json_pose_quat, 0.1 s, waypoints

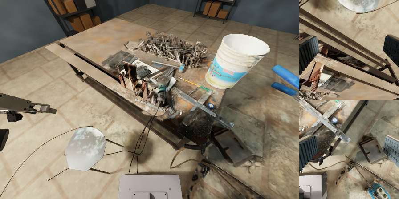R 423 -540 460, 52 -7 -85, -6 -100 5, 76. L 510 458 294, 28 1 -96, -1 100 1, 76. Base. Head 0 56. Camera 300 -2 697, 56 0 -83, 0 -100 0
{"right": {"position": [0.423, -0.540, 0.460], "rotation": [0.031, 0.961, -0.025, 0.272], "gripper": 0.076}, "left": {"position": [0.510, 0.458, 0.294], "rotation": [0.143, -0.003, 0.990, 0.005], "gripper": 0.076}, "base": [0.000, 0.000, 0.000], "head": [0.000, 0.975]}

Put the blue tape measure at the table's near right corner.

{"right": {"position": [0.432, -0.547, 0.460], "rotation": [0.043, 0.961, -0.038, 0.270]}, "left": {"position": [0.509, 0.458, 0.294]}}
